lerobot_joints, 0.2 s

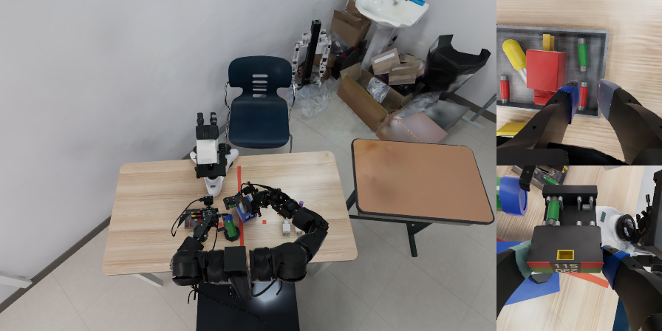R joints 50 34 -68 79 -14 33 24, 342 3 174, 24 75 -61, 72 28 63, 54. L joints -18 -18 34 79 -22 35 56, 325 157 53, 41 14 -90, 11 -99 -11, 15. Camera -182 -38 1380, 51 0 -86, -4 -100 -2
{"right_j1.pos": 49.6, "right_j2.pos": 34.5, "right_j3.pos": -68.5, "right_j4.pos": 79.2, "right_j5.pos": -14.3, "right_j6.pos": 32.9, "right_j7.pos": 23.6, "right_grip.pos": 54, "left_j1.pos": -18.1, "left_j2.pos": -18.4, "left_j3.pos": 33.7, "left_j4.pos": 78.7, "left_j5.pos": -22.5, "left_j6.pos": 34.9, "left_j7.pos": 56.5, "left_grip.pos": 15}

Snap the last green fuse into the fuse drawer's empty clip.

{"right_j1.pos": 49.6, "right_j2.pos": 34.5, "right_j3.pos": -68.5, "right_j4.pos": 79.2, "right_j5.pos": -14.3, "right_j6.pos": 32.9, "right_j7.pos": 23.6, "right_grip.pos": 13, "left_j1.pos": -18.9, "left_j2.pos": -12.9, "left_j3.pos": 29.5, "left_j4.pos": 73.8, "left_j5.pos": -14.6, "left_j6.pos": 33.9, "left_j7.pos": 57.9, "left_grip.pos": 14}
